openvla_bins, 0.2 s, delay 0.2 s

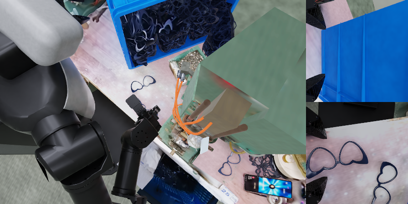R -30 65 1061, -6 -7 100, 78 -63 1, 82. L -288 -410 932, 77 -12 63, 34 91 -23, 92. Camera 1059, 0 -24 -97

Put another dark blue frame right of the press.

128 128 128 128 128 128 140 128 128 128 128 128 128 255
